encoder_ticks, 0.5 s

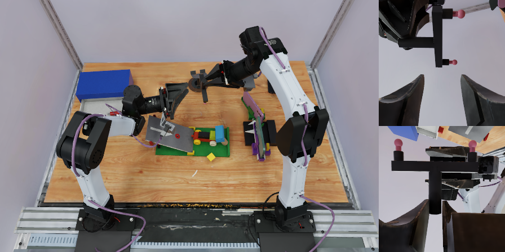R joints 17 116 123 -74 -41 100, 386 -40 291, 9 71 -69, -95 -15 -28, 16. L joints -19 105 50 61 62 102, 395 32 239, 16 -99 5, 28 0 -96, 44. Camera -196 -4 958, 52 2 -85, 1 -100 -2
2240,3365,3452,1202,1582,3191,16,1837,3242,2616,2736,2754,3206,44

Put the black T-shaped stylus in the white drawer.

2240,3365,3451,1202,1582,3191,0,1823,3228,2641,2651,2735,3234,45
